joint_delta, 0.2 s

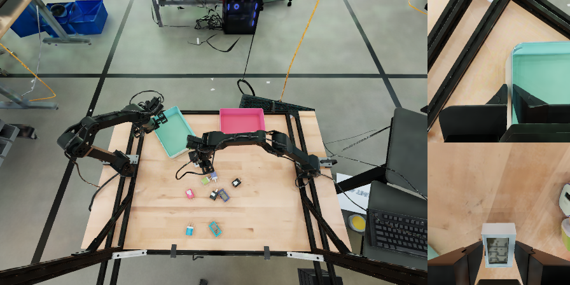R joints -6 140 117 -48 -9 -23, 45 82 38, -11 31 -95, -95 -30 1, 32. L joints 55 81 45 -45 -16 -67, 224 348 71, 26 12 -96, 54 -84 4, 3. Camera -251 6 929, 42 1 -91, 1 -100 -1

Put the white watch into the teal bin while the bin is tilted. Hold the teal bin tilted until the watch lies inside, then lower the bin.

R504463459538518530468 L467483508478467470497
